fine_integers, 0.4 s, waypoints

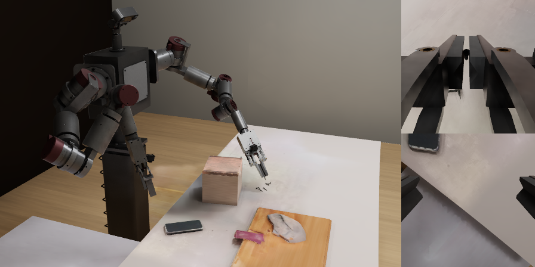R 313 -470 204, 29 -1 -96, 63 -75 20, 82. L 591 88 74, 55 -39 -74, -77 -58 -27, 4. Camera 933 -1681 912, -32 88 -34, 94 34 0
31329,-46957,20351,28112,10532,4188,8222,59132,8849,7423,24917,-13968,11078,434

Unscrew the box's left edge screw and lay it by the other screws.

31324,-46967,20336,28116,10554,4179,8222,58324,10125,3326,24032,-15679,11269,0
